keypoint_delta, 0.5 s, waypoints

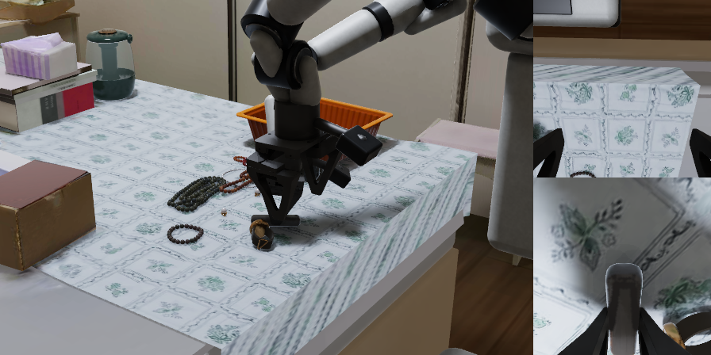R 17 594 1243, -12 99 2, -1 2 -100, 20. L 41 440 972, 3 100 0, -56 1 -83, 89. Camera 616, 0 39 92, 100 0 0

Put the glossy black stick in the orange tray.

R471408530521503481507501524 L500500500503500503497500496
